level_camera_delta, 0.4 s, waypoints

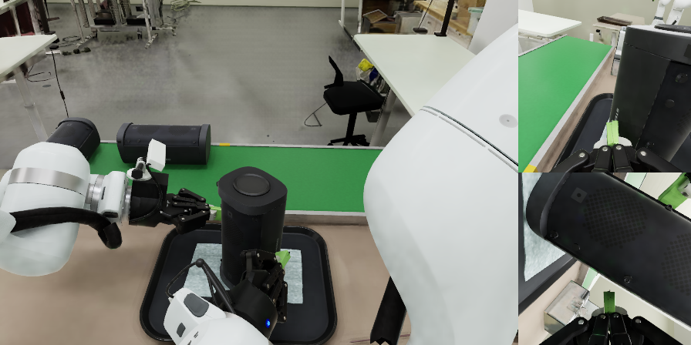R 41 457 355, 40 23 89, -36 -85 38, 0. L -66 458 458, 95 28 13, 20 -23 -95, 0. Camera 576, 1 62 79, 100 -1 0

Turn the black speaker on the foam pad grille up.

R492503506505500496501 L503501496504499496501
